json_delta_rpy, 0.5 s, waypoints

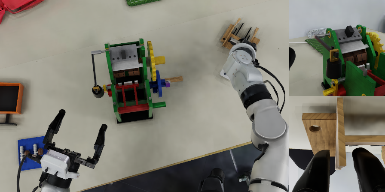R 420 -355 34, 51 -57 -64, 74 67 0, 21. L 284 130 213, 81 -58 11, -58 -82 -1, 81. Camera 149 32 835, 24 -7 -97, -27 -96 0

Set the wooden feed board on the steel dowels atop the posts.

{"right": {"rotation": {"roll": -0.1, "pitch": 0.0, "yaw": -0.1}, "grip": 0.00}, "left": {"rotation": {"roll": 0.0, "pitch": -0.1, "yaw": 0.0}, "grip": 1.00}}
